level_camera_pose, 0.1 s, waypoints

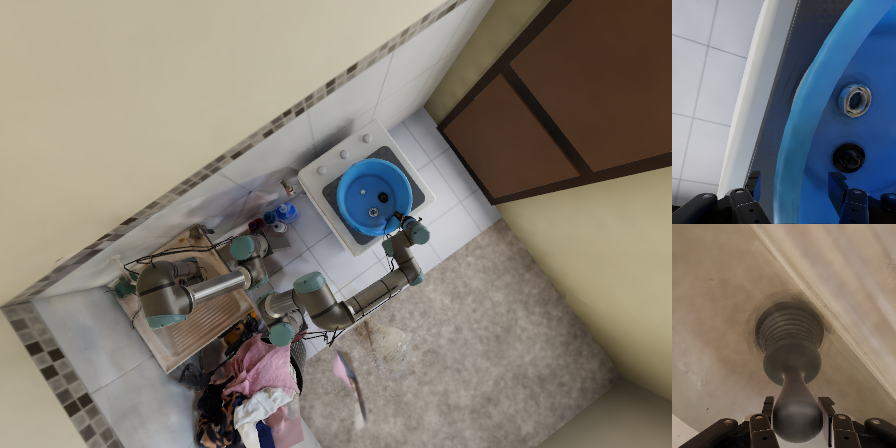R -888 1555 -280, -44 90 6, -9 2 -100, 41. L 342 1338 119, -1 95 32, -78 -21 59, 62. Camera 1495, 1 100 6, 100 -1 0
R278889180456590506491502400041 L586835280499595532422479559062

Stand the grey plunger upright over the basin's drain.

R278893180457590505492502400001 L585835280499594533422478559062
